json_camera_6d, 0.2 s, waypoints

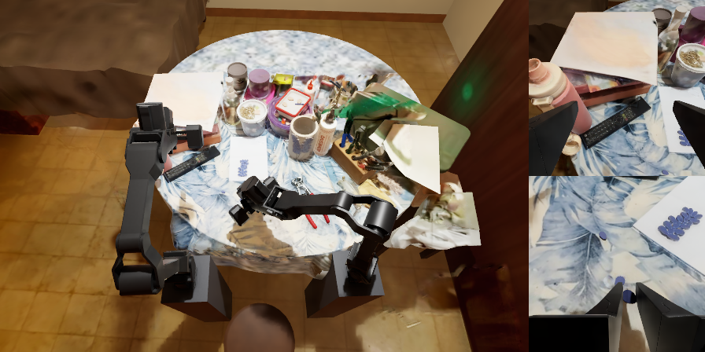R -61 75 989, -48 -7 87, 71 -61 35, 9. L -263 -127 842, -5 -35 94, 100 -5 4, 86. Camera 940, 0 -51 -86
{"right": {"position": [-0.061, 0.075, 0.989], "rotation": [-0.509, -0.790, -0.341, 0.714, -0.609, 0.345], "gripper": 0.009}, "left": {"position": [-0.263, -0.127, 0.842], "rotation": [-0.031, -0.936, -0.351, 0.998, -0.048, 0.039], "gripper": 0.086}}

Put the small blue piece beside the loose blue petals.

{"right": {"position": [-0.062, 0.077, 0.993], "rotation": [-0.509, -0.790, -0.341, 0.713, -0.609, 0.347], "gripper": 0.005}, "left": {"position": [-0.264, -0.127, 0.842], "rotation": [-0.031, -0.935, -0.353, 0.998, -0.048, 0.039], "gripper": 0.086}}
